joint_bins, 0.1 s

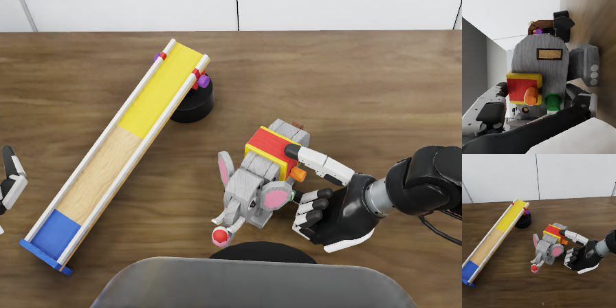R joints -51 -41 69 -5 161 13 -47, 440 -42 82, 55 83 8, -8 15 -98, 82, tips -5 87 187, -4 187 181, -14 122 115, -33 124 111, -52 127 109. L joints 15 69 -3 -16 105 3 49, 377 322 260, 98 -6 -19, -7 -100 0, 35, tips 10 115 181, 8 169 177, 17 123 114, 36 124 110, 55 127 108. Camera -5 -6 864, 52 5 -85, 0 -100 -6

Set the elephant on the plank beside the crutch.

125 126 126 124 133 125 124 157 128 128 128 128 128 128 128 128 128 128 128 128 128 128 128 128 128 128 128 128 128 128 103 128 128 128 128 128 128 128 128 128 128 128 128 128 128 128
